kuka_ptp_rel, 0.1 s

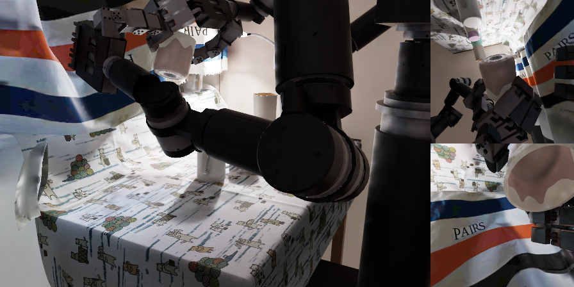R joints 139 -92 -110 -73 -107 -55 77, 472 130 344, 76 -1 -65, -44 -74 -51, 63, tips -109 -52 140, -135 -143 135, -95 -145 137, -71 -164 130. L joints -65 -64 -112 112 -145 -14 -142, 457 251 377, -34 -94 -3, 86 -30 -42, 114, tips -109 42 144, -159 173 130, -135 195 129, -108 214 121. Camera -87 921 377, 47 -84 -26, -87 -49 0

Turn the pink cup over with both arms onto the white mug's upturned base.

R: PTP_REL {A1 -1.20, A2 4.32, A3 -3.22, A4 -4.17, A5 -1.69, A6 -4.44, A7 2.98}
R: GRIP(61.6)
